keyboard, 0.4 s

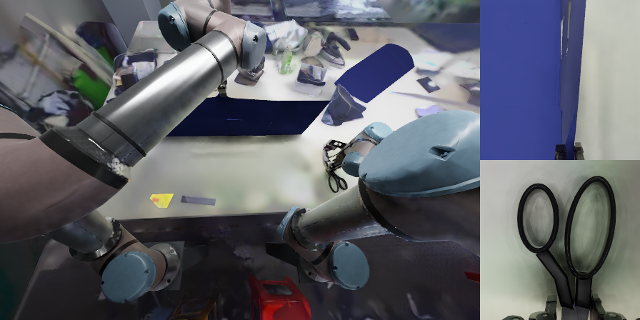R 466 744 316, 0 100 0, -99 0 -16, 32. L -55 460 510, 0 100 0, 3 0 -100, 9. Camera 769, 2 90 44, 100 -2 0

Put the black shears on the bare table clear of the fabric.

R> a1 f7 w1 z18 L> d2 f17 s47 x9
